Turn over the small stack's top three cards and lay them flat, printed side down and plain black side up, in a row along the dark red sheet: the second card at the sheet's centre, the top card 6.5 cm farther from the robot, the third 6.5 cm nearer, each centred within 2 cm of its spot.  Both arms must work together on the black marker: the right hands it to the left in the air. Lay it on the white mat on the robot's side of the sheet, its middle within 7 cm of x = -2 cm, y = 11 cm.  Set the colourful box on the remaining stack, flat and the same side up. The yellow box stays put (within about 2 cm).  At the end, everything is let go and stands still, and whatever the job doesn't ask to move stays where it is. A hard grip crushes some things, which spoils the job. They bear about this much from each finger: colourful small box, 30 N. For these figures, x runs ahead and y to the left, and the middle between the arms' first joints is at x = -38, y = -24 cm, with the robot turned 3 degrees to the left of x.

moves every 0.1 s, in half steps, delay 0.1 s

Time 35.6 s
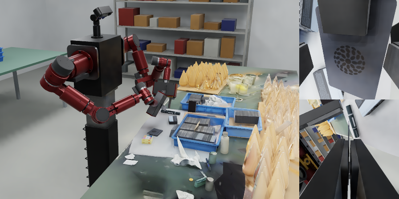C520 R520681716527544586464587467002e439660630 L521685720487590458405500530073e504663796

R500500500486480460500
R499502498492488477500
R500500500496494489500
hold
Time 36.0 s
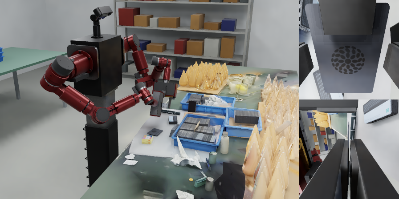C520 R520681716527544585486590458002e439660629 L521685720486590458405500531073e504663796

hold
hold
R500500500500500500490 L500500500500500500476
L503498501500500500476
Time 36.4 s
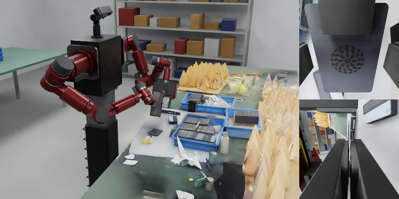C520 R520681716527544585486590458002e439660629 L521685720487590458405500531055e504663796

R500500500500500500520 L503498501500500500491
R500500500500500500520 L500500500
R500500500500500500509
hold
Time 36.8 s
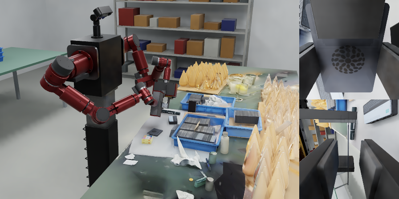C520 R520681716528544585486590458021e439660628 L521685720486590458405500531053e505662797

L500500500500500500507
hold
R497496491 L513500525505498496500
R493492481 L525502553509498495500
R491490469 L563508556514496491500
R489486464 L595512551518496485500
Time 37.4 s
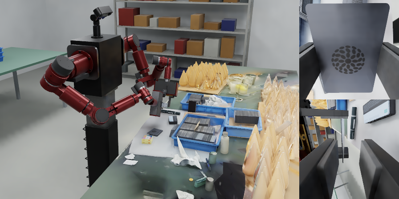C520 R518679712527544586487590458021e438661625 L530687730492593465404503529053e509660800

R490488467 L607512544518496485500
R491492476 L610512539519496487500
R496498489 L610510539518494485500
L610510539518494485500
